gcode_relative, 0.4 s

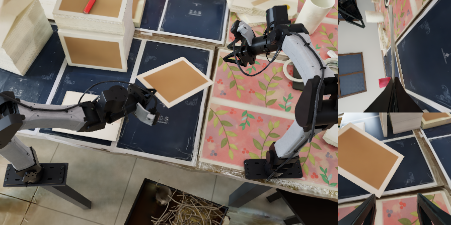R 361 -263 201, 21 76 -62, 93 -35 -10, 58. L 234 3 158, 60 -72 -35, -27 23 -94, 2. Camera -256 -29 1026, 43 -2 -90, -3 -100 1

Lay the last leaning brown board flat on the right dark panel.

T1 G91 G1 X-0.5 Y-0.5 Z0.3 A-0.2 B0.0 C0.4 S58.6
T2 G91 G1 X26.4 Y-41.9 Z-14.2 A5.8 B1.5 C18.3 S0.0
